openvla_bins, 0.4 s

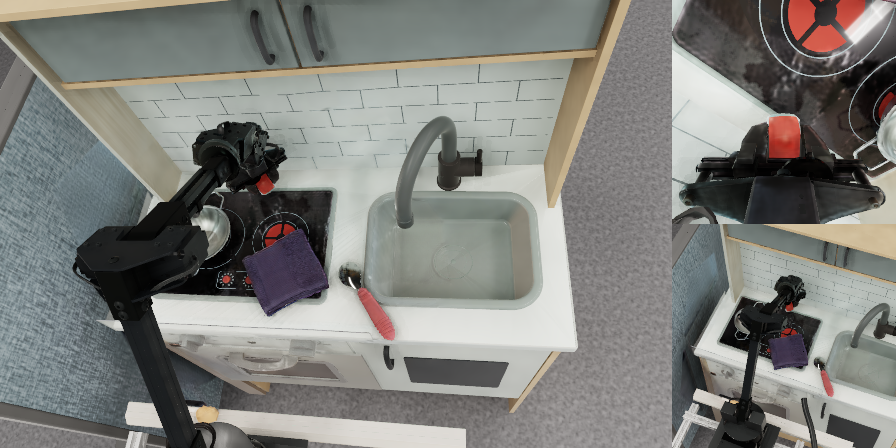R -116 -67 819, 4 28 96, -81 58 -14, 27. Camera 764, -19 -46 -87

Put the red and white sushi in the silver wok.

124 124 114 129 128 128 0
